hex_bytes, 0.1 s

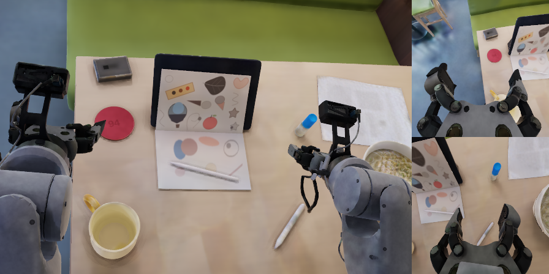R 396 698 383, 1 74 68, 100 4 -6, 85. L -101 618 350, 0 58 82, 100 0 1, 121. Camera 840, 20 85 48, 97 -23 0

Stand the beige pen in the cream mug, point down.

78C83B84B7857958A974D800800800800800800000
